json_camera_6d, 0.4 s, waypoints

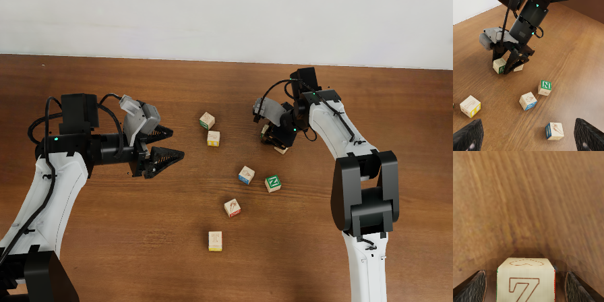R 113 -48 1006, -45 22 87, 41 -81 42, 55. L -109 -13 759, 86 -8 50, 41 67 -61, 68. Camera 906, 1 -43 -90
{"right": {"position": [0.113, -0.048, 1.006], "rotation": [-0.792, -0.542, -0.280, 0.409, -0.812, 0.416], "gripper": 0.055}, "left": {"position": [-0.109, -0.013, 0.759], "rotation": [0.289, -0.734, -0.615, 0.413, 0.675, -0.611], "gripper": 0.068}}

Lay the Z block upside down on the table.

{"right": {"position": [0.113, -0.048, 1.007], "rotation": [-0.792, -0.539, -0.285, 0.409, -0.816, 0.408], "gripper": 0.051}, "left": {"position": [-0.109, -0.013, 0.759], "rotation": [0.289, -0.734, -0.614, 0.415, 0.674, -0.611], "gripper": 0.068}}
